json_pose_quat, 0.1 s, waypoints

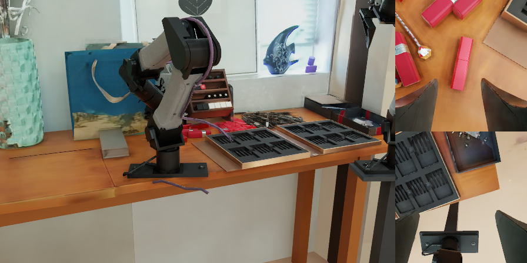R 273 -354 304, 48 0 -87, -2 -100 -1, 87. L 200 311 68, 59 -49 -64, -61 -79 4, 48. Camera -1015 268 444, 95 -3 -31, -4 -100 0
{"right": {"position": [0.273, -0.354, 0.304], "rotation": [0.002, -0.968, 0.009, -0.250], "gripper": 0.087}, "left": {"position": [0.200, 0.311, 0.068], "rotation": [0.156, 0.859, -0.284, 0.396], "gripper": 0.048}}

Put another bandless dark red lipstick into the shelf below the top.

{"right": {"position": [0.273, -0.354, 0.305], "rotation": [0.002, -0.968, 0.008, -0.251]}, "left": {"position": [0.198, 0.299, 0.053], "rotation": [0.171, 0.839, -0.297, 0.423], "gripper": 0.047}}
